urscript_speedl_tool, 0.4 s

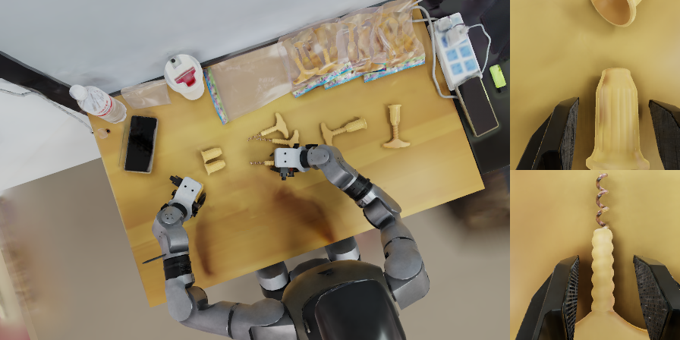R 60 967 64, -73 69 -2, -1 2 100, 32. L -152 958 -13, 27 85 45, 87 -2 -49, 43. Camera 978, 1 100 4, 100 -1 0

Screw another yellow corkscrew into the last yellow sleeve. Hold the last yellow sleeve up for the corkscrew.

speedl(in_tool([0.001, 0.000, -0.001, -0.01, 0.01, -0.01]), a=5) # right
rq_move(255) # right
speedl(in_tool([-0.002, 0.001, 0.000, 0.00, -0.01, 0.01]), a=5) # left
rq_move(255) # left
